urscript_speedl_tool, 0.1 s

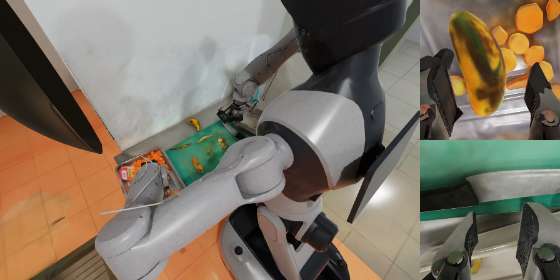R 135 764 732, -11 99 -7, -50 1 86, 33. L -240 827 357, -18 96 22, 95 11 30, 52. Camera 859, 0 78 62, 100 0 0

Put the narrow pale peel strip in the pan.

speedl(in_tool([0.132, 0.030, 0.043, -0.03, 0.08, -0.02]), a=5) # right
rq_move(185) # right
speedl(in_tool([0.000, 0.000, 0.000, 0.00, 0.00, 0.00]), a=5) # left
rq_move(144) # left
